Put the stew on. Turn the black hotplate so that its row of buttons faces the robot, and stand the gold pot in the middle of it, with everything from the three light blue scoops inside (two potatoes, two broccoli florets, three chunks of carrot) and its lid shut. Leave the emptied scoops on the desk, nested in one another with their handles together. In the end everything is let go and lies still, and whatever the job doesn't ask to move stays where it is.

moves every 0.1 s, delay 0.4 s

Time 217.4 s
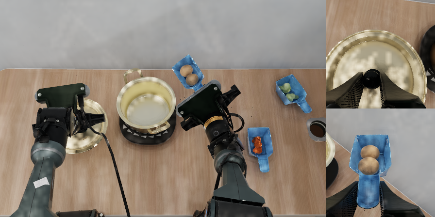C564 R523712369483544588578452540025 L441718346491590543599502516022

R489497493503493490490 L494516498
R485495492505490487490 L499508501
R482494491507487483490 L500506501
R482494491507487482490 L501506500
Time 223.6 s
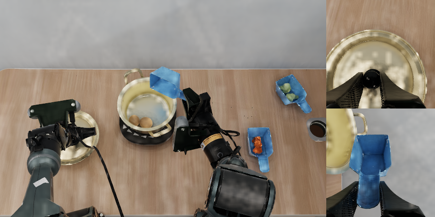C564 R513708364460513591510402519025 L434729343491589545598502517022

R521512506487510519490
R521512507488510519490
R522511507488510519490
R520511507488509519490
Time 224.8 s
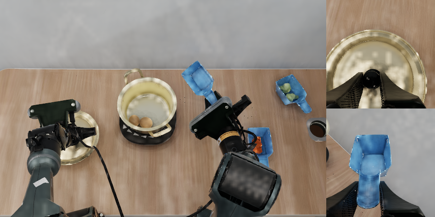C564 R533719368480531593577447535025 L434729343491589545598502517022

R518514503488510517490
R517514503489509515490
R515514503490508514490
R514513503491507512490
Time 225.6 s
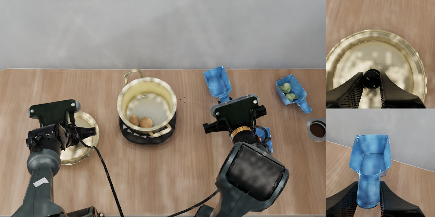C564 R542727369484546587596488525025 L434729343491589545598502517022

R506514502498502502490
R504510502
R504505503
R503501503
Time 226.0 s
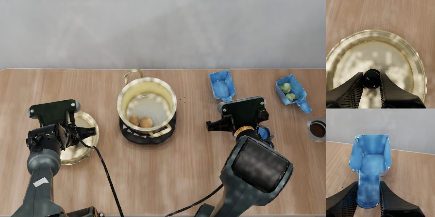C564 R545732369484551584598500518025 L434729343491589545598502517022

R503500503
R502499502501500498514
R502499501
R502499501500499498496
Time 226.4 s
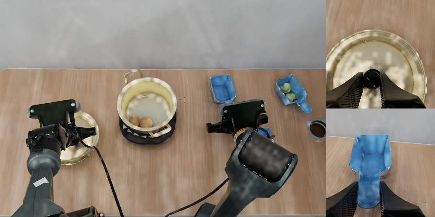C564 R545736369484553583599502517025 L434729343491589545598502517022

R501499501500499499490
R501499501500499499495
hold
hold
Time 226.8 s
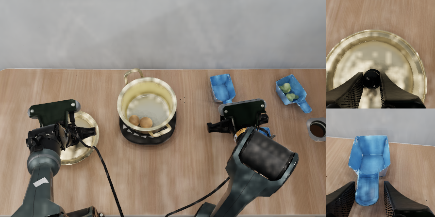C564 R546736369485552584599502517033 L434729343491589545598502517022

hold
R501500500500500500515
R501500500500501500515
R501499500500501500508
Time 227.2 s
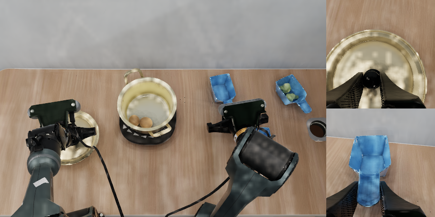C564 R546736369485552584599501517026 L434729343491589545598502517022

hold
R499490500
R499481501
R502468494501501499500
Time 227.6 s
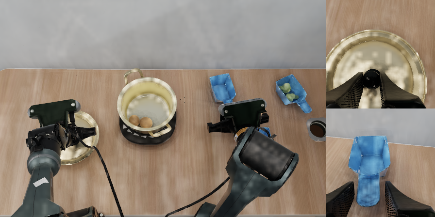C564 R546736369485552584598501517039 L434729343491589545598502517022

R505461487501501498500
R509472474500503496490
R514487465500504495490
R513499464500505495494
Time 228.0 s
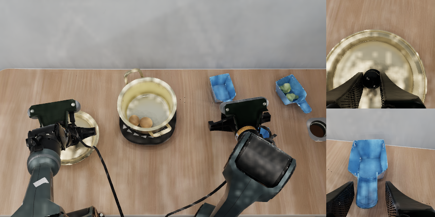C564 R547732369486552584599501516040 L434729343491589545598502517022

R511505462500505495492
R509505463500504495492
R507505466501503495500
R502504477501501496500
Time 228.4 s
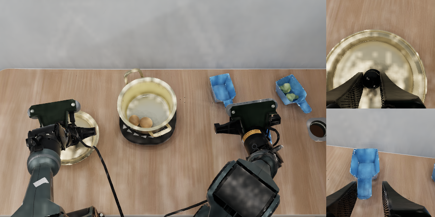C564 R551723361492552585599495512031 L434729343491589545598502517022

R500504482501501497500
R500504483501502497500
R499505483500502498500
R498505486500501498500
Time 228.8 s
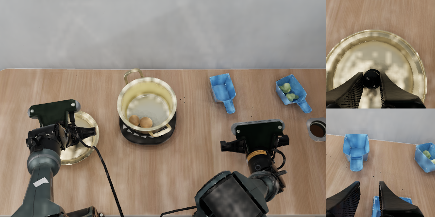C564 R556725350501552585599490505024 L434729343491589545598502517022

R498504489
R497503490501500498500
R496503491
R496503492500500499500
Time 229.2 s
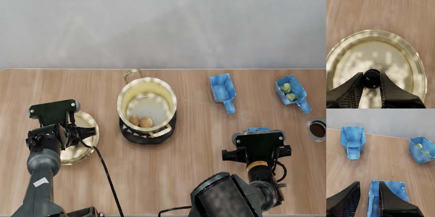C564 R557726344506553585599487501024 L434729343491589545598502517022

R496502492
R496502494501500500500
R495502496
R494501499
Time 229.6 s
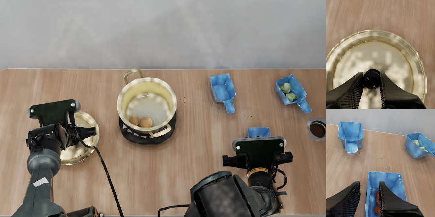C564 R558728341508553585599485500024 L434729343491589545598502517022

R494501500
R494501500
R494501500
R496500500
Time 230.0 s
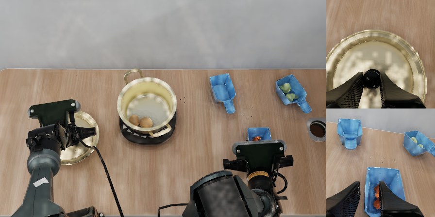C564 R559728339510553585599483499024 L434729343491589545598502517022

hold
hold
hold
hold
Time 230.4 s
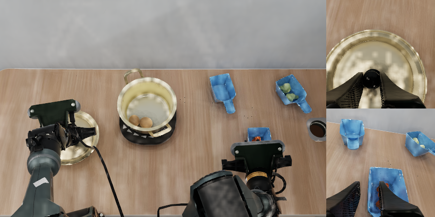C564 R558728339509552585599484500024 L434729343491589545598502517022

R500509507500499500500
R500517513500497500500
R501514511
R502511508
R501509507
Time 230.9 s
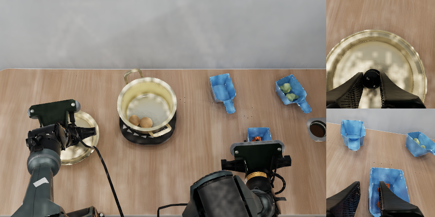C564 R557728339508552585599484500024 L434729343491589545598502517022

R500506505
R500502503
R499500502500500499491
R498499501500499500491
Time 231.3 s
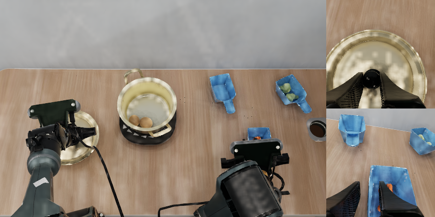C564 R558733342507552585599485502024 L434729343491589545598502517022

R498499501500499500481
R498499501500499500484
hold
hold
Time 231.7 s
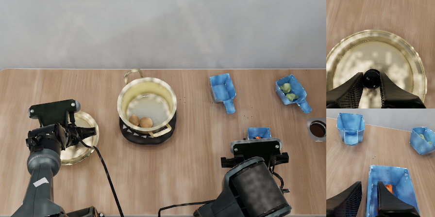C564 R558734343507552585599484501017 L434729343491589545598502517022

hold
hold
R500495500
R500491500
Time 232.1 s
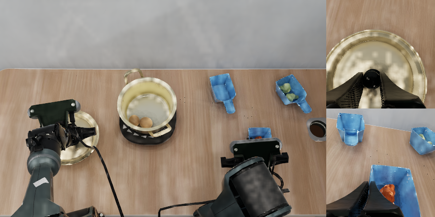C564 R558734343507552585599484501001 L434729343491589545598502517022

R501482500
R502475500
R503481500
R503491500
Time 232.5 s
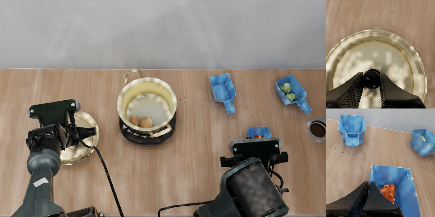C564 R557733343507551585599484502001 L434729343491589545598502517022

R504498500
R505499501
R506498501
R506498501
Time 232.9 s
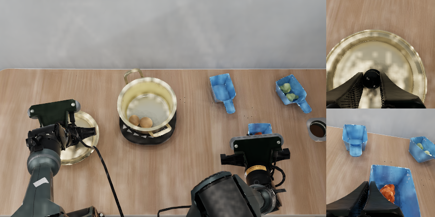C564 R556727342506552586599485503001 L434729343491589545598502517022

R505498501
R503499500
hold
hold
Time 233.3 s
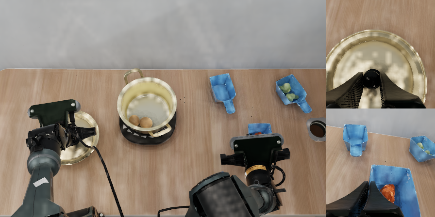C564 R557727342506552585599485503001 L434729343491589545598502517022

hold
R488497508502501504499
R475494516503502509499
R475494516503503510499
R471494515504504513499
R468493516504504515499
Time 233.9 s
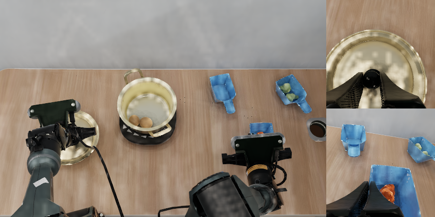C564 R557726343506552585599484503001 L434729343491589545598502517022

R467493515504503515499
R467491515503504516499
R465490515503504517499
R468490513502503516499
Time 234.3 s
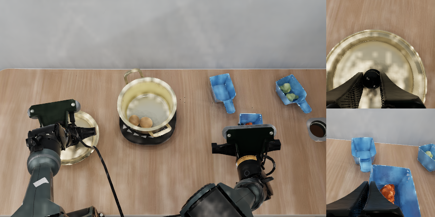C564 R549723349502548588600493501001 L434729343491589545598502517022

R469486514502503516499
R468483515502503515499
R470481515502502514499
R470480514501502514499
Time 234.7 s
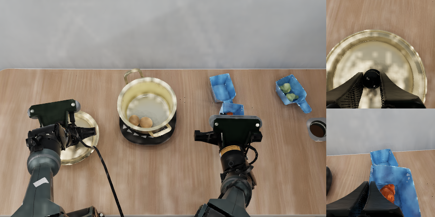C564 R535719356496544590599512499001 L434729343491589545598502517022

R468479514501502515499
R469481513501501514499
R470480512500501514499
R468479512499501513499
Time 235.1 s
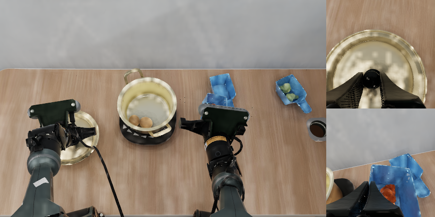C564 R526714360491541591596526497001 L434729343491589545598502517022

R470482511499500512499
R468485511498500512499
R465488512497500513499
R468491510497500511499
